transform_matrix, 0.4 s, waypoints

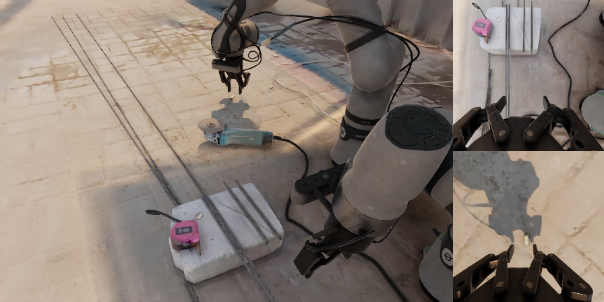R 277 -791 34, -4 -2 -100, 80 -60 -2, 50. L 332 228 191, 5 -20 -98, -97 -26 0, 89. Camera 586 575 742, -16 -79 -60, -98 20 0
right matrix: 0.602 0.797 -0.042 0.277 0.797 -0.603 -0.017 -0.791 -0.040 -0.023 -0.999 0.034; gripper: 0.050
left matrix: 0.253 -0.966 0.053 0.332 -0.945 -0.259 -0.200 0.228 0.207 0.000 -0.978 0.191; gripper: 0.089

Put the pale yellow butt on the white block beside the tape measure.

right matrix: 0.604 0.797 -0.003 0.285 0.797 -0.604 -0.002 -0.791 -0.003 -0.002 -1.000 0.032
